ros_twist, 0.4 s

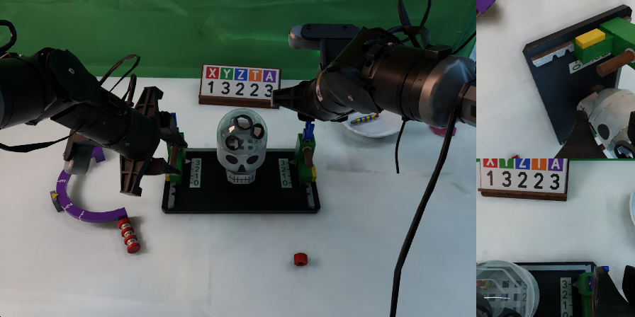R 478 -90 143, 64 2 -77, 3 -100 0, 17. L 404 119 107, 35 -44 -83, 89 -13 44, 33. Camera 17 30 537, 67 -1 -75, 1 -100 3

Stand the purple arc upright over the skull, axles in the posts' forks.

right_twist: {linear: {x: 0.000, y: 0.000, z: 0.000}, angular: {x: 0.00, y: 0.00, z: 0.00}}
right_gripper: {position: 0.018}
left_twist: {linear: {x: -0.024, y: 0.111, z: -0.035}, angular: {x: 0.04, y: 0.39, z: 0.23}}
left_gripper: {position: 0.034}
